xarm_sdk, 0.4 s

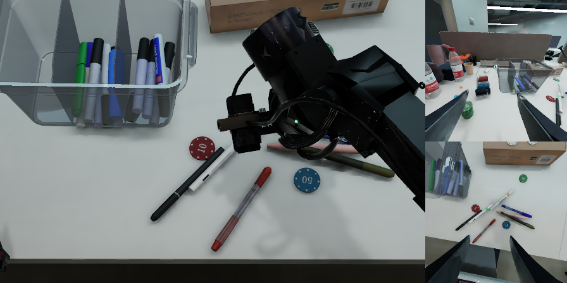R 353 -86 186, 40 9 -91, 20 -98 0, 69. L 250 300 178, 100 -1 -1, -1 -100 0, 88. Camera 0 1 847, 44 -1 -90, 2 -100 2
right.set_servo_cartesian([353.4, -86.1, 185.9, -179.7, -24.1, 11.5])
right.set_gripper_position(668)
left.set_servo_cartesian([250.4, 299.6, 177.5, 172.5, -89.4, 6.9])
left.set_gripper_position(850)

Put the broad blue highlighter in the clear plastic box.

finish()
